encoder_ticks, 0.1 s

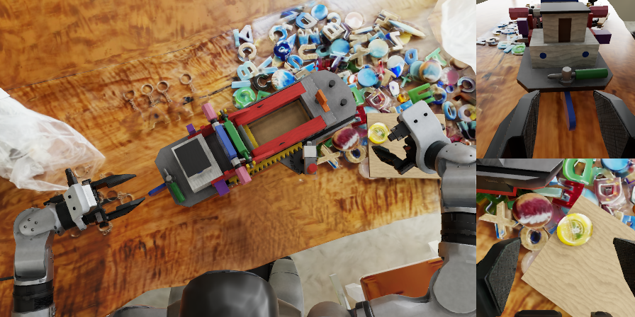R joints -115 -89 109 24 73 36 54, 339 -279 99, 49 35 -80, 58 -81 0, 72. L joints 15 66 35 -15 -59 16 -70, 226 187 106, 44 -87 -21, -89 -45 -2, 40. Camera 117 -2 846, 23 1 -97, 4 -100 0
739,1038,3290,2323,2877,2462,2661,72,2217,2803,2443,1880,1381,2225,1254,40

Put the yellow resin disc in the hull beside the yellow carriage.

753,1052,3292,2350,2888,2457,2656,73,2217,2803,2443,1880,1381,2225,1254,40
